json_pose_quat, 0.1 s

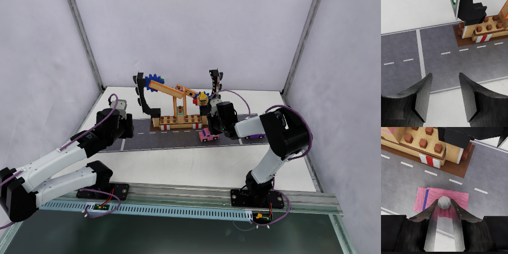R 323 -129 78, 77 39 -50, 46 -89 1, 19. L 230 239 151, 94 -6 -34, -7 -100 0, 43. Camera -459 -83 819, 72 5 -69, 6 -100 -1
{"right": {"position": [0.323, -0.129, 0.078], "rotation": [0.115, -0.842, -0.204, -0.486], "gripper": 0.019}, "left": {"position": [0.230, 0.239, 0.151], "rotation": [0.018, 0.819, -0.029, 0.573], "gripper": 0.043}}

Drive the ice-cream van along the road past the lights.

{"right": {"position": [0.317, -0.127, 0.071], "rotation": [0.082, -0.861, -0.143, -0.482], "gripper": 0.000}, "left": {"rotation": [0.018, 0.819, -0.028, 0.573], "gripper": 0.042}}
